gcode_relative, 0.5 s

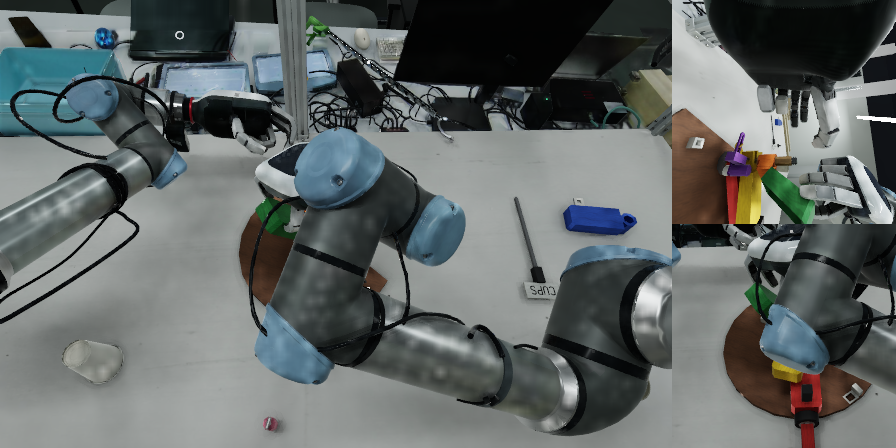R 562 22 257, -19 39 -90, 89 46 2, 63, tips -29 99 197, -29 176 197, -52 159 185, -19 106 114, -62 116 85. L 713 38 270, -68 -57 46, -49 82 28, 54, tips -66 -95 181, -64 -169 184, -84 -159 173, -37 -102 119, -79 -117 77. Camera 186 -29 844, 50 -7 -86, -6 -100 5

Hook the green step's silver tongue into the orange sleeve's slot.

T1 G91 G1 X-1.1 Y2.4 Z-1.9 A-2.2 B-0.9 C-0.1 S16.7
T2 G91 G1 X0.0 Y0.0 Z0.0 A0.0 B0.0 C0.0 S60.4
